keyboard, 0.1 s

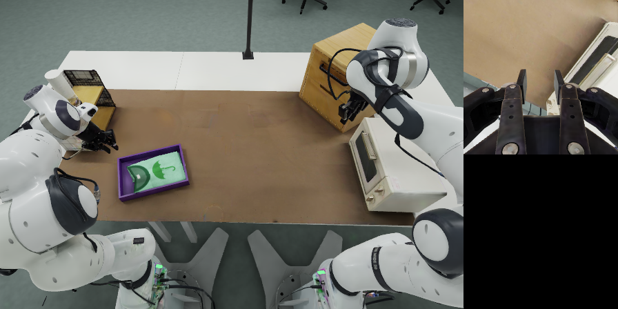R 408 670 607, 0 100 0, 87 0 49, 33. L -501 827 596, 27 96 8, 93 -28 23, 34. Camera 1008, -1 83 56, 100 1 0

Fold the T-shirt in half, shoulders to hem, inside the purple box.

L> d5 f11 s2 k1 q3 j2
